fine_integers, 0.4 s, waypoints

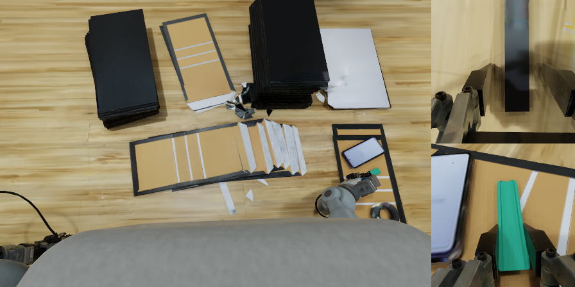R 221 -618 17, 33 -75 -57, -92 -39 -1, 26. L 14 498 12, 5 -37 -93, -99 -14 0, 51. Camera 96 24 946, 30 -4 -95, -4 -100 3
22094,-61804,1728,20124,-13304,10516,2551,1409,49774,1217,21554,-18791,4153,5111

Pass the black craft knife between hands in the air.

22128,-61754,1683,20199,-13242,10466,4504,1487,49836,1216,21570,-18833,4248,0
